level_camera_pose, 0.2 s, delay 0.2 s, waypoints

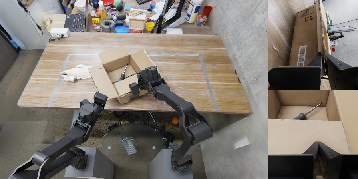R 38 730 512, -37 64 67, 88 0 48, 0. L -168 714 394, 24 27 93, 33 -93 18, 3. Camera 854, 0 85 53, 100 0 0
R509683378463564567588500548000 L458678348524527593533407518003

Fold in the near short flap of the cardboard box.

R509684378464565567588499548000 L458678348525527593533407518025
